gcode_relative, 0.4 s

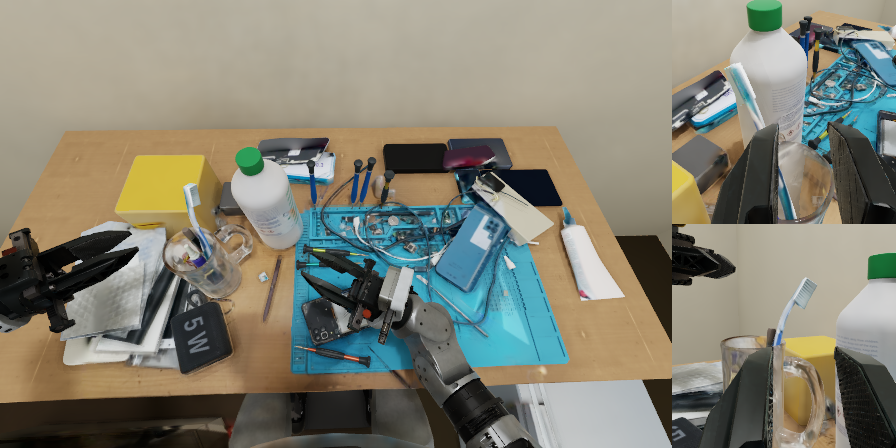R 212 19 163, 40 86 33, 91 -42 -1, 23. L 224 222 220, 56 -81 -16, -82 -57 2, 20. Camera 100 1 501, 46 -3 -89, -3 -100 2

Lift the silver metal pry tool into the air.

T1 G91 G1 X1.3 Y-11.0 Z-10.1 A-2.0 B2.4 C-1.2 S23.7
T2 G91 G1 X-0.1 Y-0.7 Z-0.3 A-0.1 B0.1 C-0.1 S20.0
